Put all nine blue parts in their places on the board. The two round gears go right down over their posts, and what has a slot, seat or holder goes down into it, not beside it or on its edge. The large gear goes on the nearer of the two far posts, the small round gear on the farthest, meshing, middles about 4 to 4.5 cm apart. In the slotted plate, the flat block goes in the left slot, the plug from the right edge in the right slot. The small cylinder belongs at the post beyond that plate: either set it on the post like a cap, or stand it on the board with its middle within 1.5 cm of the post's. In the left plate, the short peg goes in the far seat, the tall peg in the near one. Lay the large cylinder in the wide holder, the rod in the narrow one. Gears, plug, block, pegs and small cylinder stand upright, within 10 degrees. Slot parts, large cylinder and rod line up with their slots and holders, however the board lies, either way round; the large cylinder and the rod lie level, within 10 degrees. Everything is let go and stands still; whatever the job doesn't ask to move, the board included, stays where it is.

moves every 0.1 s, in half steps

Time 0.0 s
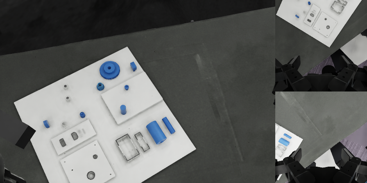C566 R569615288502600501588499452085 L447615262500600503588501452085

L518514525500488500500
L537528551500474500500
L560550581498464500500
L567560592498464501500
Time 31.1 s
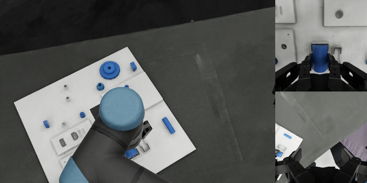C566 R569615288502600501588499452085 L490683291500600500587500549031

hold
L500502500500500500514
L500502500500500500508
L500500500500500500508
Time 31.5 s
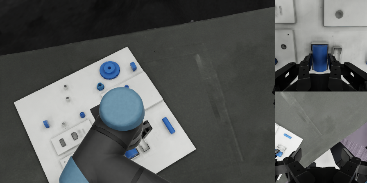C566 R569615288502600501588499452085 L490683291500600500587500549037

hold
L500486498
L500474500
L500456500
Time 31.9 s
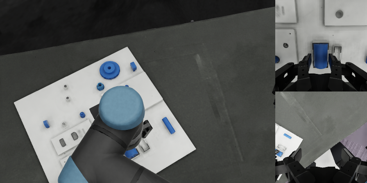C566 R569615288502600501588499452085 L490681291499600500587501549039

L501450502
L527458515500500500486
L552474530500500500486
L585488547500500500486
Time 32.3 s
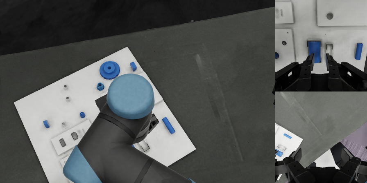C566 R569615288502600501588499452085 L495675294499600500587501549025

L598494554
L604502555
L598508552500502498500
L578520541
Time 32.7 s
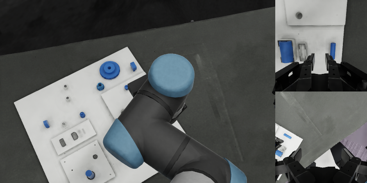C566 R569615288502600501588499452085 L512676304499600500587501549025

L562530532
L537532518
L522528510
L510514502
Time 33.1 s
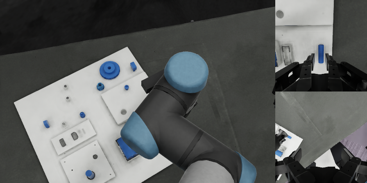C566 R569615288502600501588499452085 L518681307499600500587500549025

L506506500
L504500499
L504500499
L504498499
L504498499
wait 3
L502510500
L502520500
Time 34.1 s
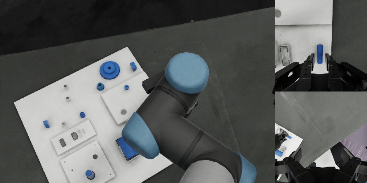C566 R569615288502600501588499452085 L519682307500600500587500549025

L500528500
L499528498
L499522498
L499516498
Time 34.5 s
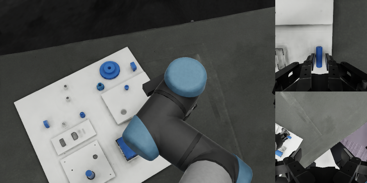C566 R569615288502600501588499452085 L519686307500600500587500549025

L499508498
L499504498
L497502497
L497502497
L499502498500502500475
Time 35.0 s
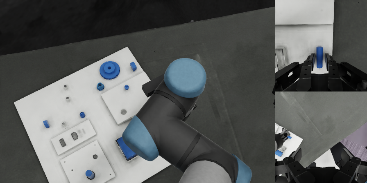C566 R569615288502600501588499452085 L519687307500600500587500549024

L500500498500502500475
L500500500500500500476
L498500500500500500487
L500500500500500500486
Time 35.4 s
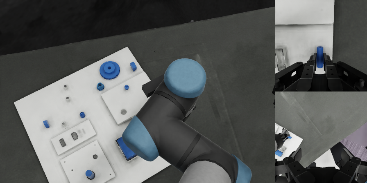C566 R569615288502600501588499452085 L519687307500600500588500548014

L500500500500500500486
hold
hold
L500490500
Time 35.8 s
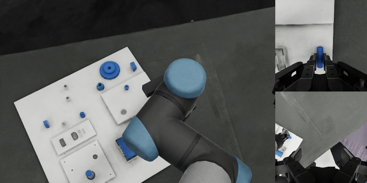C566 R569615288502600501588499452085 L519687307500600500588500548014

L500482500
L484466490
L468454481
L439462464
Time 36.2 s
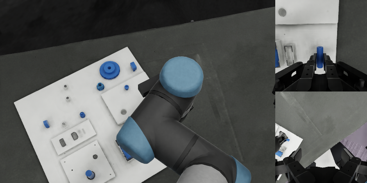C566 R569615288502600501588499452085 L515681304500600500588500548014

L423478455
L421498453500498500490
L434502460
L457510475
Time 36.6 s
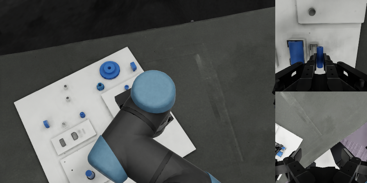C566 R569615288502600501588499452085 L502681297499600499587501549014

L473512485502498499490
L489508495
L495504497
hold
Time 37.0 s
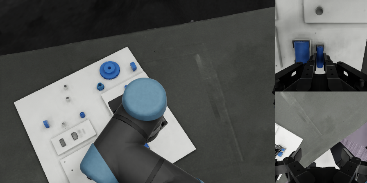C566 R569615288502600501588499452085 L500682295500600500587500550014

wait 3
L500502502
L498506500
L498508500
L498508500
L500508500
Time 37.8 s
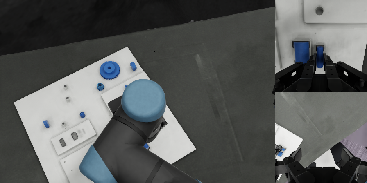C566 R569615288502600501588499452085 L500683295500600501587499550014

L498510500
L498508500
L500506500
hold
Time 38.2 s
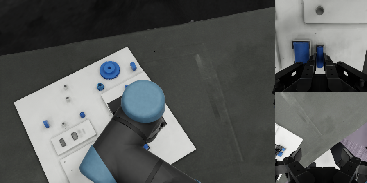C566 R569615288502600501588499452085 L500684295500600501587499550014

hold
L500502500500500500514
L500502500500500500505
L500502500500500500505
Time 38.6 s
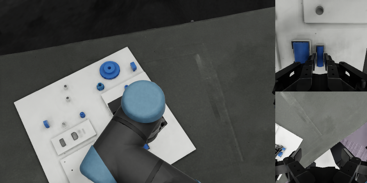C566 R569615288502600501588499452085 L500684295500600501587499550020

hold
L500486500
L500472500
L500456500
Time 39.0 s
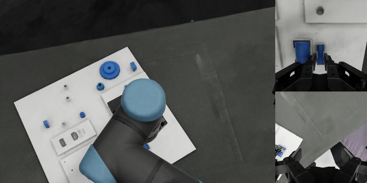C566 R569615288502600501588499452085 L500682295500600500587500550019

L500448502
L499456537500502500505
L496470573500502500505
L491486617500504500505
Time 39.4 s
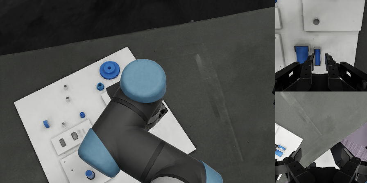C566 R569615288502600501588499452085 L499675303500600500587500549023

L486492637
L486496651500504500500
L486498653
L487500647500504500500
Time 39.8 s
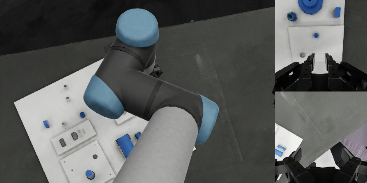C566 R569615288502600501588499452085 L497675329500600500588500547024

L486504643
L488508619500504500500
L489512600500504500500
L492516562
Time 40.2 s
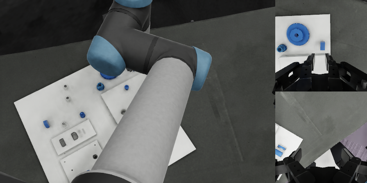C566 R569615288502600501588499452085 L495676350500600500589500545024

L496520540500504500500
L497514514
L498506508
hold
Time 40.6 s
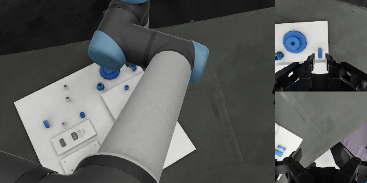C566 R569615288502600501588499452085 L494679353500600500590500544024

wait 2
L500510502
L500522502
L500530502
L500528500
L498520500
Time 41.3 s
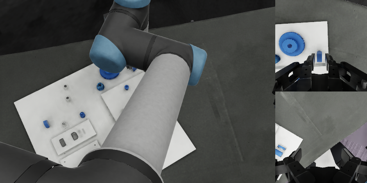C566 R569615288502600501588499452085 L495683354500600500590500544024

L499514498
L499508498
L499506498
L499502498
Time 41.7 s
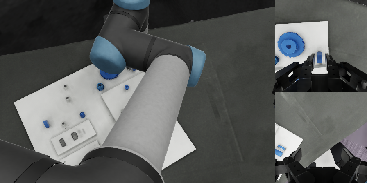C566 R569615288502600501588499452085 L494684354500600500590500544024

hold
L500502498500498500476
L500500498500498500476
L500500500500498500476
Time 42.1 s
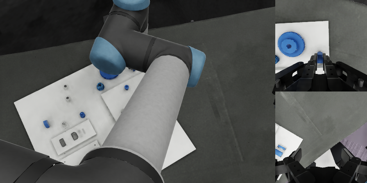C566 R569615288502600501588499452085 L494684354500600500589500545011

L500500500500500500489
L500500500500500500489
L500500500500500500489
L500490500
L500482500
L485462480
L471448462
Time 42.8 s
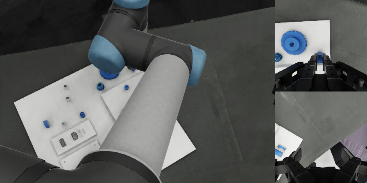C566 R569615288502600501588499452085 L493681351500600499589501545011

L441450425500498500490
L425466405
L410484384502496500490
L410490384
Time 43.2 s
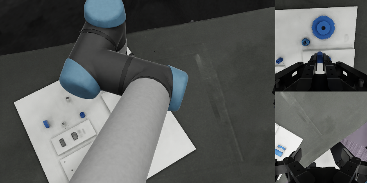C566 R569615288502600501588499452085 L480676334500600499589501546011

L408492384502496499490
L407492386
L410494390
L416498394502498500490
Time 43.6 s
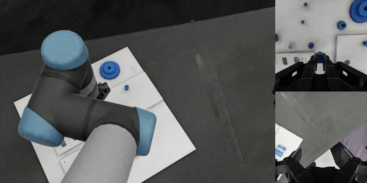C566 R569615288502600501588499452085 L463676313500600499588500547011

L430506412
L442512427502496500490
L463516460
L477518476
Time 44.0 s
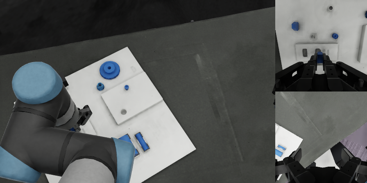C566 R569615288502600501588499452085 L454679301500600500587500549011

L491514494
L495510497
L498506501
L498506501
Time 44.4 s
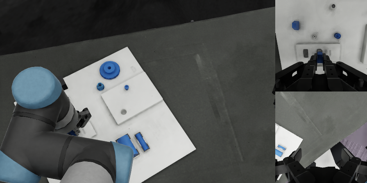C566 R569615288502600501588499452085 L454681300500600500587500549011

L498504501
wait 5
L496502501
L496504501
L496504501
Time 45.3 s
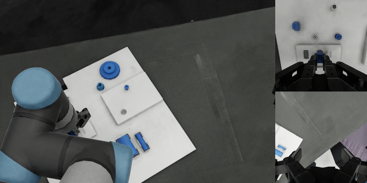C566 R569615288502600501588499452085 L453681300500600500587500549011

hold
hold
hold
hold
L502500500
L504500499
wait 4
L500500500
L500502500
L500506500
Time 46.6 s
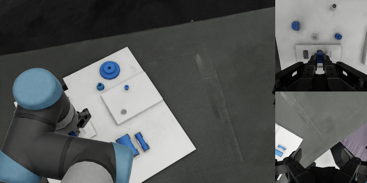C566 R569615288502600501588499452085 L453682300500600500587500549011

L500510500
L500510500
L500510500
L500508500
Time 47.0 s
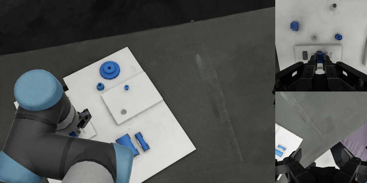C566 R569615288502600501588499452085 L453683300500600500587500549011

L500506500
hold
hold
hold
L500500498500498500514
